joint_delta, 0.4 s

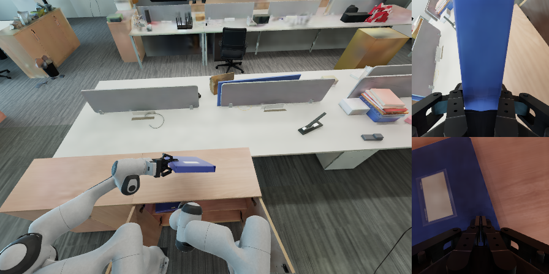R joints 71 99 -22 -88 17 195 27, 426 96 71, 45 0 -89, -18 -98 -10, 1. L joints -77 -76 89 -156 56 155 39, 453 109 690, 34 -76 -56, -76 14 -64, 35. Camera -45 -65 1558, 62 -2 -78, -5 -100 -2

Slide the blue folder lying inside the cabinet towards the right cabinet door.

R452506515516469475483499 L500500500500500500500465
